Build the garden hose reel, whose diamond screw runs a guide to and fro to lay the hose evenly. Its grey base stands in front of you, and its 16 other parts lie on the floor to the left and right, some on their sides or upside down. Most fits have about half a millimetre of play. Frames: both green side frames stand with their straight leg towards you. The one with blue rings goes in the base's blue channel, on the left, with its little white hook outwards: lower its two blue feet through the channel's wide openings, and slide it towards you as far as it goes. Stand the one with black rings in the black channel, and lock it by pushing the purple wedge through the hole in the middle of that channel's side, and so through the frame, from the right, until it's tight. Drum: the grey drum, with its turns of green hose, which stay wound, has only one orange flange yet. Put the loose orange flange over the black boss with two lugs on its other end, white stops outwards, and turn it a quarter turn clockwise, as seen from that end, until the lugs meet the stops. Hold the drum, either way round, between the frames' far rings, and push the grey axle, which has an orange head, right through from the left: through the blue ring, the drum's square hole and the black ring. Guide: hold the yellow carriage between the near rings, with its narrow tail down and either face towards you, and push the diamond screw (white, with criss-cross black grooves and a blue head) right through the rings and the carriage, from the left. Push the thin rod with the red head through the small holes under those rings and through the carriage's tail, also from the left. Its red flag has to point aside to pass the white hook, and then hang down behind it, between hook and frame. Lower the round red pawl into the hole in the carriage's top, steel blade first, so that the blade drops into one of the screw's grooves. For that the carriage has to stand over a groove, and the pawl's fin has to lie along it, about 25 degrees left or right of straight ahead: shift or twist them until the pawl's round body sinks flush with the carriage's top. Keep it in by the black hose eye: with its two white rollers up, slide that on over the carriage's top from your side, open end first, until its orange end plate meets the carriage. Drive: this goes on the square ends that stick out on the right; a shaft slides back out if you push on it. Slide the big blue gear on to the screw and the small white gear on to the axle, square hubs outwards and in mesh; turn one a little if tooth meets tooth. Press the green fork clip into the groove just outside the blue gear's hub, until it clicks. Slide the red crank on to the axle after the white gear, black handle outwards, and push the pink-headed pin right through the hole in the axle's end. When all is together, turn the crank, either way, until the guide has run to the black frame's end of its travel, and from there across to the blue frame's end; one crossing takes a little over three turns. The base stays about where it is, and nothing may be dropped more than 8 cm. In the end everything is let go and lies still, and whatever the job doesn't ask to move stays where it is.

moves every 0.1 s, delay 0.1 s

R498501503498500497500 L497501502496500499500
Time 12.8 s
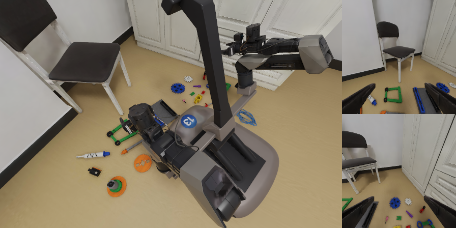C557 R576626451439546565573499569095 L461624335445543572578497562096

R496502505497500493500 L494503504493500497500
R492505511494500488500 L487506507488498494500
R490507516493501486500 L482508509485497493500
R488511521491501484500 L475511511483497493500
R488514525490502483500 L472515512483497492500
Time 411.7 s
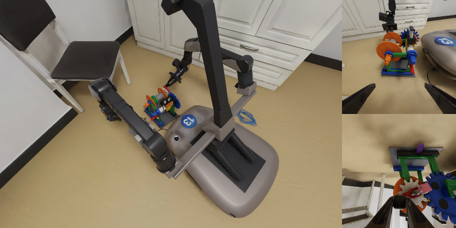C557 R495713458433543439567499426020 L445705381551571549569501428095

R501492497
R501492497
R501491497
R501492498
R502494497
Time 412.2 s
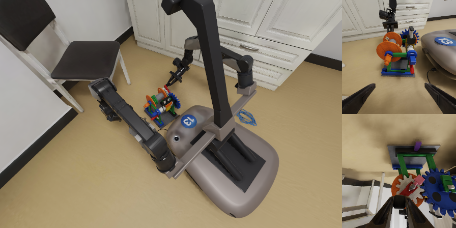C557 R496710456433543439567498426020 L445705381551571549569501428095

R503495496
R503495495
R503495495
R503495495
R504495495
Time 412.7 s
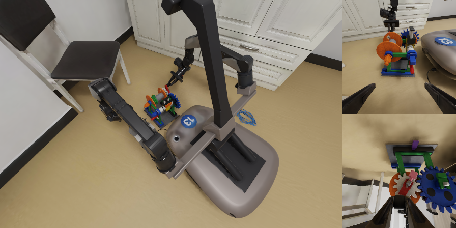C557 R498708454433543439567499425020 L445705381551571549569501428095

R504495494
R504495494
R504497494
R504498494
R504499494
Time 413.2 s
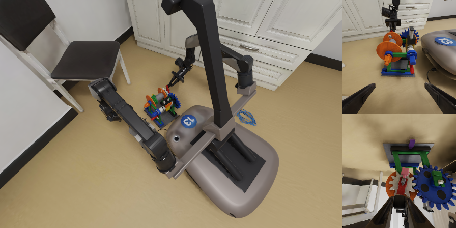C557 R500707452433543440567499425020 L445705381551571549569501428095

R505500493
R505500493
R505500492
R506501492
R506501492
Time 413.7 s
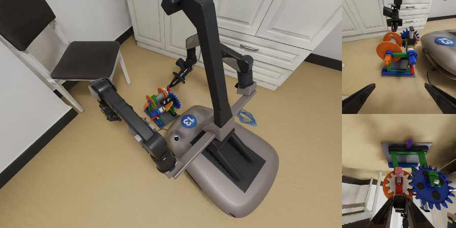C557 R502707449433543440567500425020 L445705381551571549569501428095

R506502492
R506504493
R505505493
R506506492
R507507491
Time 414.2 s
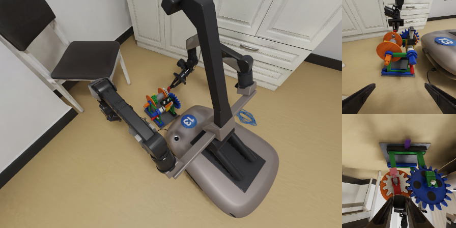C557 R503707448432543440566501425020 L445705381551571549569501428095

R508508490498499498490
R508509490498499498490
R508510490
R508510490
R507511491
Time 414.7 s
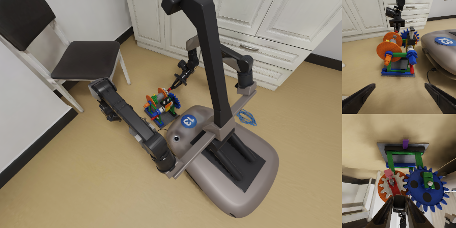C557 R505708446432542440567501425020 L445705381551571549569501428095

R506512492
R506513492
R500500500500500500490
R500500500
hold
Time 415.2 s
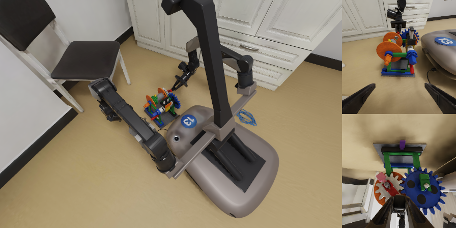C557 R506709445432541439567500426020 L445705381551571549569501428095

R501502499
R501502499
R502505498
R503507497
R505509495499500498490
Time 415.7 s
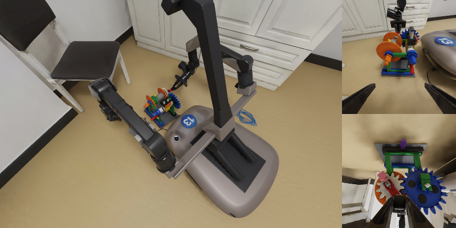C557 R506709445432541439567501426020 L445705381551571549569501428095

R506510494
R506512494
R507513493
R507513493500500497490
R506511494499500497490
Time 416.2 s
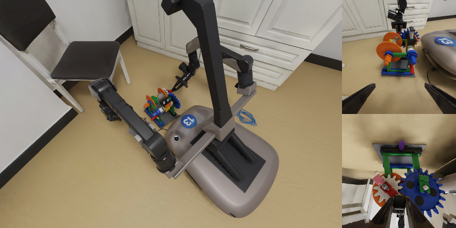C557 R507712443432541439567500426020 L445705381551571549569501428095

R505511496
R505512497
R505514498
R505514499
R505514500
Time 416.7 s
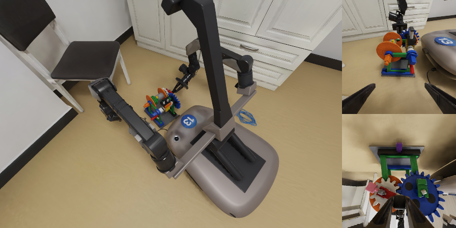C557 R508715442433541438567498426020 L445705381551571549569501428095

R505514501
R505514502501501498490
R504514503
R503513502
R502514502
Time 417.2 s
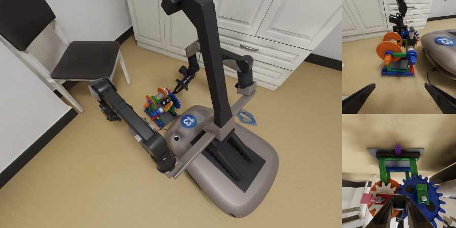C557 R508718442433541438567498426020 L445705381551571549569501428095

R502513503
R502513504
R502513504
R501513503
R501512504
